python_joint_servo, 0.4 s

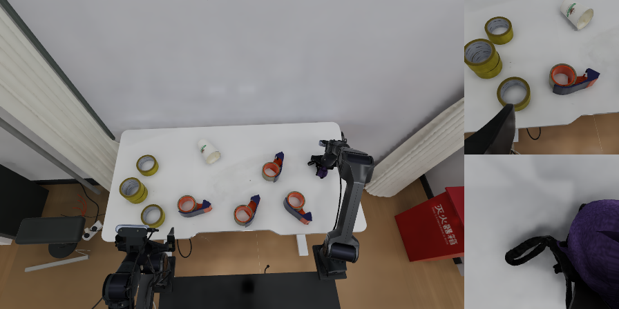R joints -15 141 -86 -1 34 7, 415 -422 34, 4 -4 -100, -36 -93 2, 24. L joints -1 1 -29 -2 73 1, 85 292 356, 72 -8 -68, -8 -100 2, 124. Camera -100 35 1180, 47 -1 -88, -6 -100 -2
right.servo_j([-0.262, 2.464, -1.494, -0.016, 0.597, 0.117])
right.gripper.move(0.024)
left.servo_j([-0.013, 0.011, -0.513, -0.041, 1.274, 0.016])
left.gripper.move(0.124)

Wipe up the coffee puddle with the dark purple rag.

right.servo_j([-0.262, 2.506, -1.526, -0.004, 0.565, 0.113])
right.gripper.move(0.012)
